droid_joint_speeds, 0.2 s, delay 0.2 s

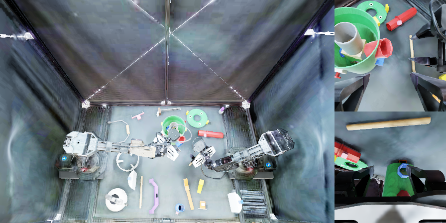R joints 16 -10 52 -58 52 109, 62 -175 99, 59 35 -73, -58 81 -8, 63. L joints -3 10 -2 28 55 -60, 52 -39 226, 36 -49 -79, -72 -69 9, 63. Camera -248 10 1228, 45 -1 -89, 0 -100 1

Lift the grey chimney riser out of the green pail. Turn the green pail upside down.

[0.05, 0.26, -0.05, -0.38, 0.30, 0.43, 0.00, 0.35, -0.12, 0.32, -0.04, -0.45, 0.53, 0.00]
